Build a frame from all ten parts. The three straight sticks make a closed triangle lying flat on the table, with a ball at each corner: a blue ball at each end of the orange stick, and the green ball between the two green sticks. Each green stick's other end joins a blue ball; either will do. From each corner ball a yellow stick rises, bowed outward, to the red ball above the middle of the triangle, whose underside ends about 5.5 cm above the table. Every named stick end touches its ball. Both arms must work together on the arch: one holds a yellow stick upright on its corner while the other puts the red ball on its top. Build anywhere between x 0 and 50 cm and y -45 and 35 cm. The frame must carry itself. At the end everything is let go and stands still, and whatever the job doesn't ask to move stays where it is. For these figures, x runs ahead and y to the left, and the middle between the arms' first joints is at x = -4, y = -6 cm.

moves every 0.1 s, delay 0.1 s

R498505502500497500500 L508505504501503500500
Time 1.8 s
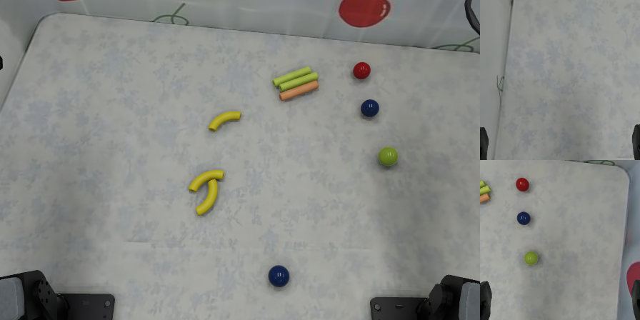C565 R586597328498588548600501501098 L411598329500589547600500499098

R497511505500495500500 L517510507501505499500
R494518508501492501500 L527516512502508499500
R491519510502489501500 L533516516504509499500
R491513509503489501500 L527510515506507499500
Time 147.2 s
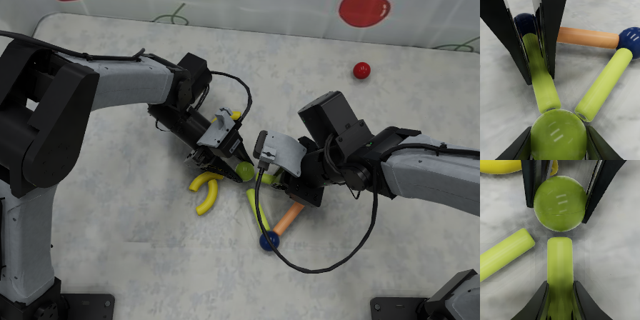C565 R514666315448584513527501596016 L501665320574547452446501416034

R498498501 L500502499
R498498501 L500502499
R498498501
R498498501 L500503499
R498498501 L500504499
R498498501 L501504499
R498498501 L502504499
R499498501 L502504499
R498498501 L502504499
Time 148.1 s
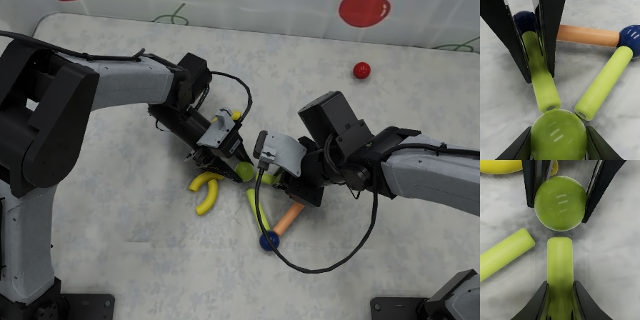C565 R514666315448584513527501596016 L501665320574547453446501416034

R499498501 L501504499
R499498501 L501504499
R499499501 L501504499
L501504498
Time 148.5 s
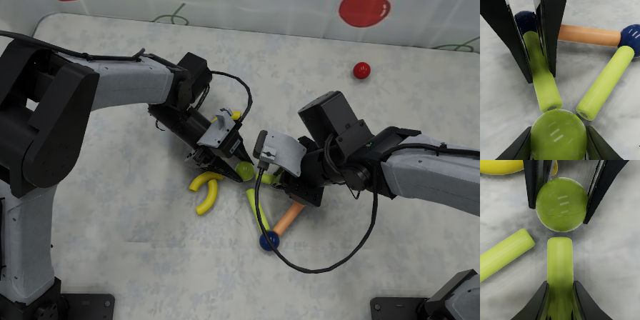C565 R514666315447584514527501596016 L501665320574547453446501416034

R499498501 L500504499
L500503499
L500502499
L500502499
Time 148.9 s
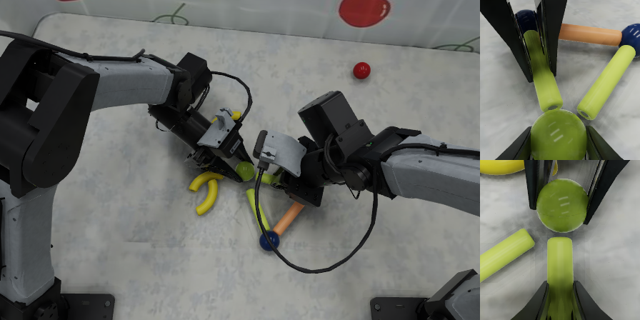C565 R514666315447584514527501596016 L501666320574547453446501416034

L500502499
L499503499
L500502499
L500502499
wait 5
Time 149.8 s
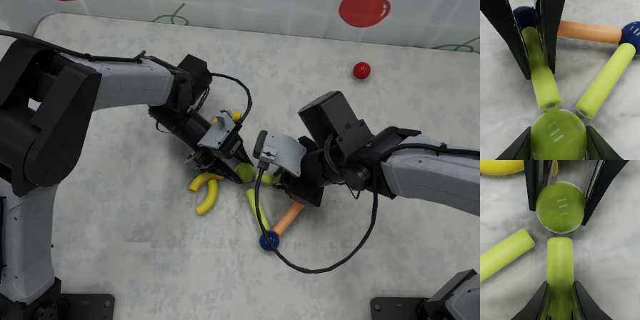C565 R514666315447584513527501596016 L501666320574547453446500416034

hold
L500499500
L500500499
L502499499
L504499498
L505498499
L506498498
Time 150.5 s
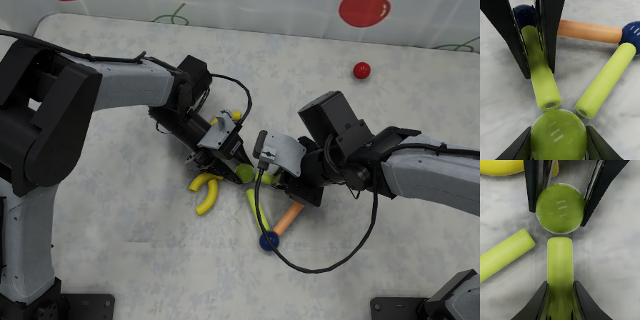C565 R514666315447584513527502596016 L501667320574547453447499415034

L506498499
L505498499
R499499501 L505497499
L504497499
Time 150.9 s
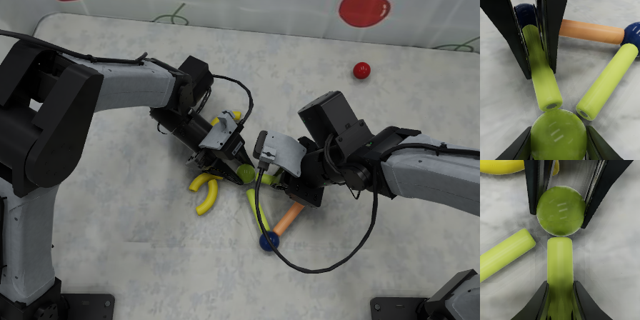C565 R514666315447584513527502596016 L501667319574548453447499415034

L504497499
L504497499
L504497499
L503497499
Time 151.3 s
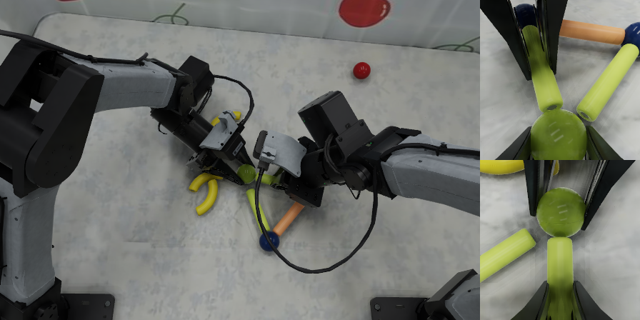C565 R514666315447584513527502596016 L502667319574548453447499415034

L501496500
L501497500
L501497501
L501497500
L501497500
L501497500
L501497500
L501497500
L501497500
L501497500
L501497500
L501497500
L501497500
L501497500
L501497500
L498497501
L495497502
L493497502
L493497502
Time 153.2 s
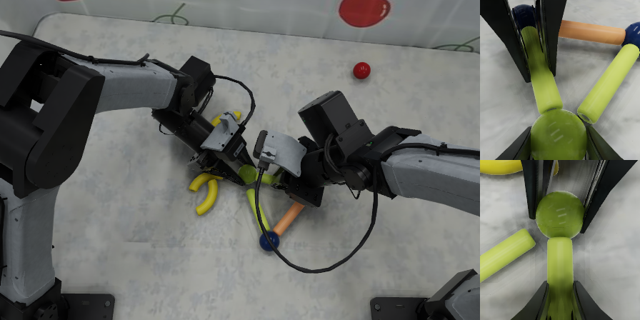C565 R514666315447584513527502596016 L502667319574548453446500416034

L492497501
L494498500
R501501498 L495499500
R502502498 L495499499
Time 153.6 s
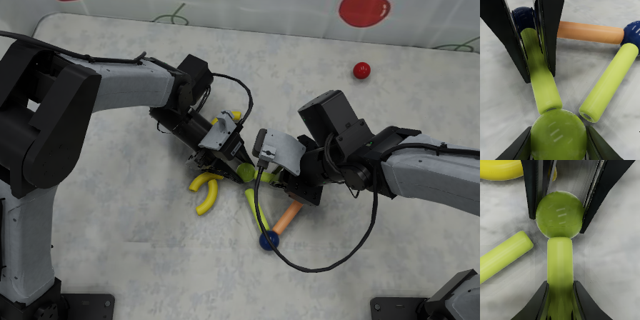C565 R513665316446583514527501596016 L501666320575548454446502416034

R502502498 L495499499
R502502499 L496499500
R503502499 L496500500
R503503499 L497500501
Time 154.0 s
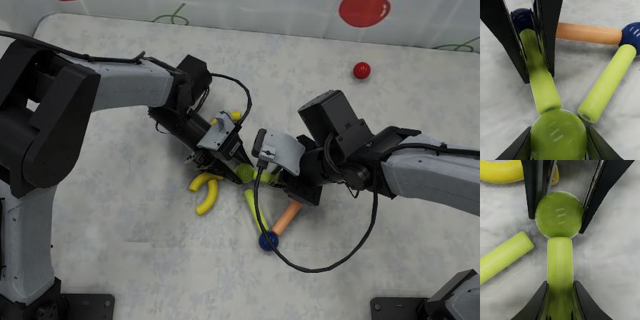C565 R513665316445583514526501596016 L501666319575547453446501416034

R504503499 L498501501
R504504498498501498490
R505504498498501498490
R505504498498501497490 L500502501
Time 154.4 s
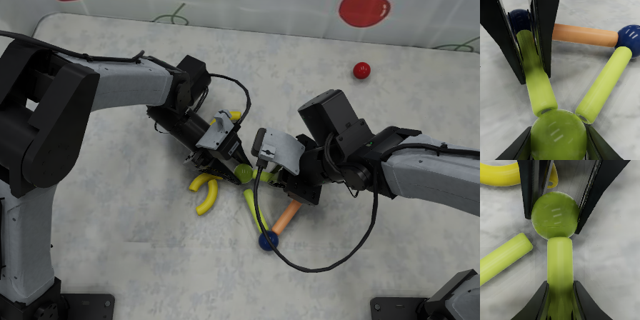C565 R512664316445582514526501597016 L500666319574547452446500416034

R504504498498501498490 L501502501
R504504497498500498490 L501502501
R504504498498501498490 L501502502
R504504497498500498490 L500502502
R503504497498500498490 L500502502
R503504497 L500502501
R503504497 L501502501
R503504497
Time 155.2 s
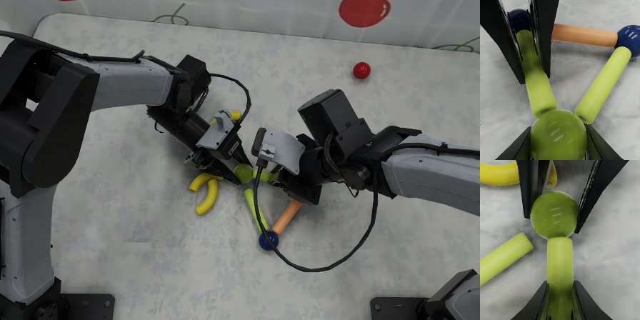C565 R512664316445583514526501596016 L500666319574547452446500416034

R502504497
R502503497
R502503497
R501502498
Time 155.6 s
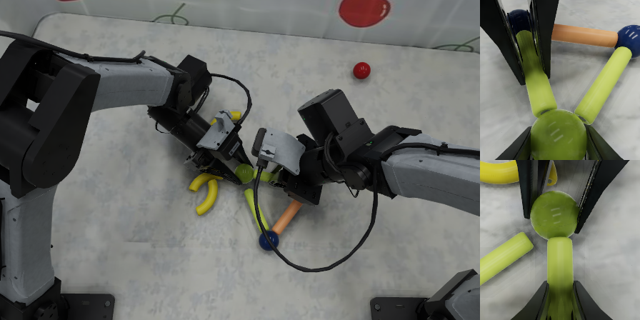C565 R513665316446583514526501596016 L501666319574547452445501416034

R500502498
R500502499
hold
R500502499
R500502499 L499502500
R500502499499500500516 L499502500
R500501499500500500516 L499501500
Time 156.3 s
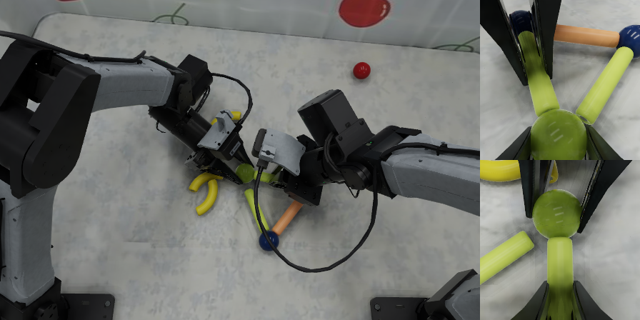C565 R513665315446583513526502596018 L501666319574547452445501416034

R500501499500500500513 L499501499
R498498502 L498502499
R497497502 L498502499
R497497502 L498501499
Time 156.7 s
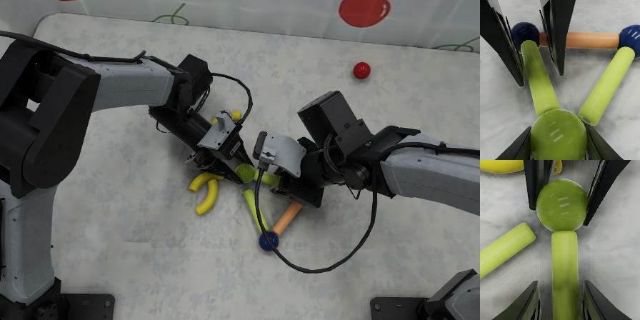C565 R514666315448584512526503596031 L501666319574547453446501416034

R498497503 L499501499
R498497503 L499501499
R501488502 L499501499
R504479500 L499502499
R505475499500505500500 L499501499
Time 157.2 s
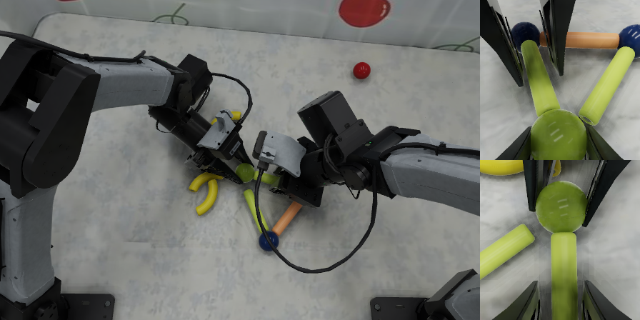C565 R514665315447584512526503596031 L501666319574547453446501416034

R505472499500511500500
R502477498499518499500
R500482495498523498500
R496488490498526498500
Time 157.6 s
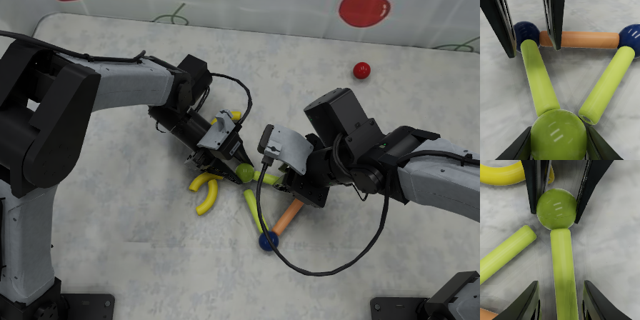C565 R515659314449584518535502594031 L501666319574547452446501416034

R496492489497529497500
R497496488497531497500
R497498488497532497500
R497499487498533498500
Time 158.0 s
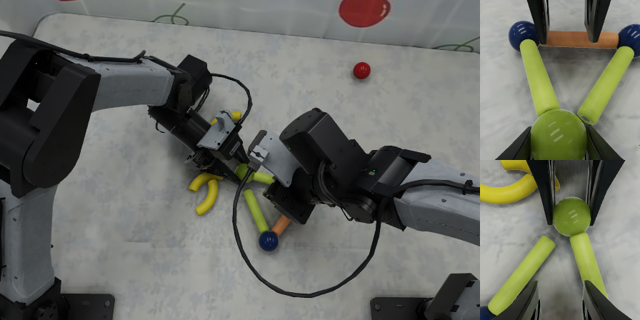C565 R511658308456586526554502584031 L501666319574547452446501416034

R497498489499532498500
R499496496500527499500
R500495499500525499500
R498495501501522499500
